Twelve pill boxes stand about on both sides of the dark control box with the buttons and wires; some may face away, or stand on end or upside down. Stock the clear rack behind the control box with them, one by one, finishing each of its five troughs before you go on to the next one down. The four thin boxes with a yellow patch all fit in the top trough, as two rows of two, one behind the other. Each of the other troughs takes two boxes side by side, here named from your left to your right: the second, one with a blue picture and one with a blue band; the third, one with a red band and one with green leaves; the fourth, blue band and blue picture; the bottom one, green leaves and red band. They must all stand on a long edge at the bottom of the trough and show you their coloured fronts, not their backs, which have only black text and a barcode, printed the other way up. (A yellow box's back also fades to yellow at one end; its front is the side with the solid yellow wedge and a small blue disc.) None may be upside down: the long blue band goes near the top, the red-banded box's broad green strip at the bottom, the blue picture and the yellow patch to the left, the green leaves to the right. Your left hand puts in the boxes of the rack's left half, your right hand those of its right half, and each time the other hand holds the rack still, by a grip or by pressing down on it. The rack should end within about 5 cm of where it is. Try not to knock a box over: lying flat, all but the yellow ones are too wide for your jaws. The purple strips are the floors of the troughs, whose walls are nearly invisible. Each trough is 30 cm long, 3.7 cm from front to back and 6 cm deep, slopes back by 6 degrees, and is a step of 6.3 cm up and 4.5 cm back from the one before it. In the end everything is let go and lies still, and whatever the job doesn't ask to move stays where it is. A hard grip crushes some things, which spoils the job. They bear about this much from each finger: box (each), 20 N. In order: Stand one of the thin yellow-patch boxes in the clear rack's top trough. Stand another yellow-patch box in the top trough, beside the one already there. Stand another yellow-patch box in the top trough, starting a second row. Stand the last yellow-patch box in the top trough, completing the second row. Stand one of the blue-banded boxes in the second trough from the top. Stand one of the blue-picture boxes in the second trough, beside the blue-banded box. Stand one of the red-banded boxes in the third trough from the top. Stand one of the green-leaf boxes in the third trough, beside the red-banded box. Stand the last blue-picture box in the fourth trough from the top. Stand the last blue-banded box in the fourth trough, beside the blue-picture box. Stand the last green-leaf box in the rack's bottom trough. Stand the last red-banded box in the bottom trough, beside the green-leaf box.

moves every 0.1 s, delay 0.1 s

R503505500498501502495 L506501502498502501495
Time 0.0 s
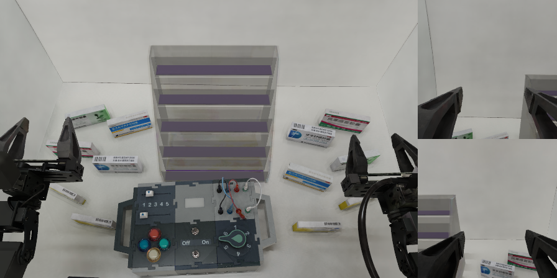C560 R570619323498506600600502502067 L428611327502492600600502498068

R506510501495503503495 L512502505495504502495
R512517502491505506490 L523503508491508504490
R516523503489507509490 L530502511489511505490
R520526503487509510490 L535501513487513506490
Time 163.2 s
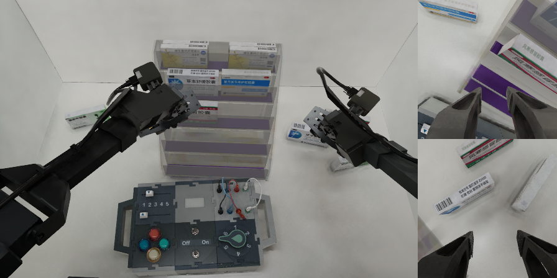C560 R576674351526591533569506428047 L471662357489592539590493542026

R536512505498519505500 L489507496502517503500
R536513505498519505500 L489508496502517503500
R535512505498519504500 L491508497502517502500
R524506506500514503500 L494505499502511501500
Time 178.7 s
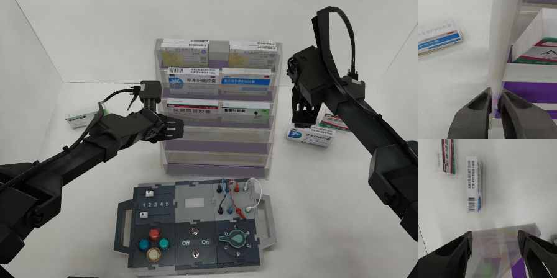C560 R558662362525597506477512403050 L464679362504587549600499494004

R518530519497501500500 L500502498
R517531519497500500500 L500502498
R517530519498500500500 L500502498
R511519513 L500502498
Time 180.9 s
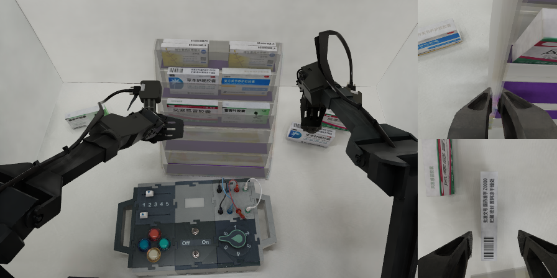C560 R571688372525597496475502403050 L464679362504587549600499494004

R500499501 L500502498
L500502498
L500502498
L500502498
L500502498
R502505501499500500495 L500502498
R503512501499500500495 L500502498
R504518502499501500490 L500502498
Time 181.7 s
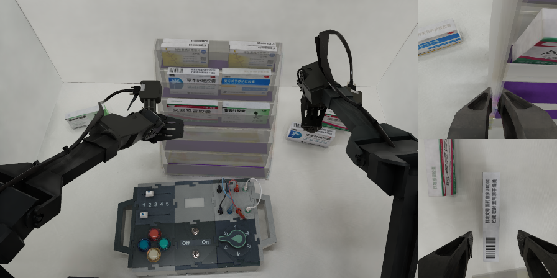C560 R572689373525597496475503403048 L464679362504587549600499494004

R506522503500501500492 L500502498
R506521502500500500491 L500502498
R505519501500500500495 L500502498
R504515499 L500502498
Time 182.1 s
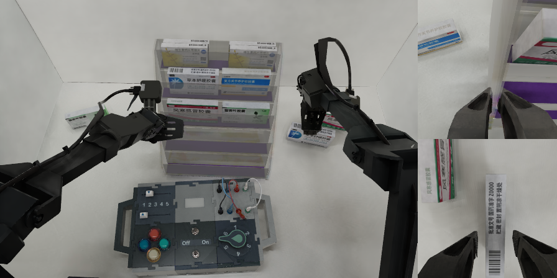C560 R573695374525597496475502403037 L464679362504587549600499494004

R502512498 L500502498
R502509496 L500502498
R501506496 L500502498
R500504496499501500495 L500502498
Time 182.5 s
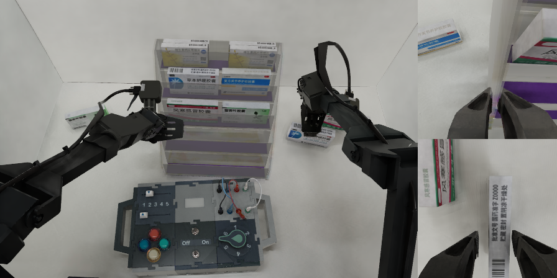C560 R574698375525597497476503403036 L464679362504587549600499494004

R500504496499501500495 L500502498
R500504496499501500490 L500502498
R500504496499501500490 L500502498
R500503496499501500490 L500502498
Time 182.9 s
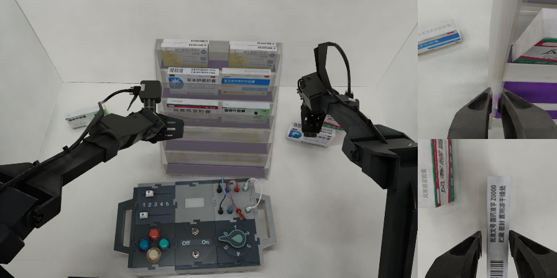C560 R574699374525597496476503403027 L464679362504587549600499494004

R500502498499500500490 L500502498
R500501499500500500490 L500502498
R500501499500500500493 L500502498
R500500499500500500495 L500502498
